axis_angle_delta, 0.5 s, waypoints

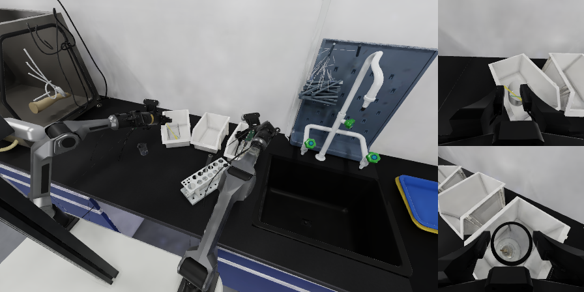R 619 -302 130, 60 45 -66, 60 -80 0, 76. L 573 132 161, 85 1 -52, 3 -100 2, 26. Camera -136 -410 746, 70 23 -68, 32 -95 0

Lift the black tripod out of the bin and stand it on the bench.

right position: -2.4 0.8 7.1; rotation: 0.27 -0.92 0.29 3.9; gripper: 3.5
left position: -0.2 0.4 3.4; rotation: -0.02 -0.97 0.24 3.4; gripper: 2.6
